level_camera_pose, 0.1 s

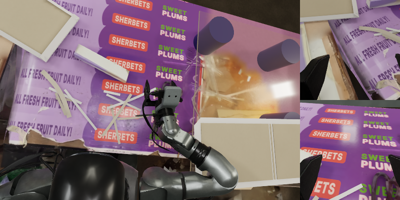R 184 585 142, -4 37 93, 100 2 3, 82. L -332 546 46, 47 59 66, 82 -2 -57, 82. Camera 717, 24 96 14, 97 -25 0
R546646286496537593600502503082 L417637261547559566582498443082

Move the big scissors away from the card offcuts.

R551649282511544589599502487082
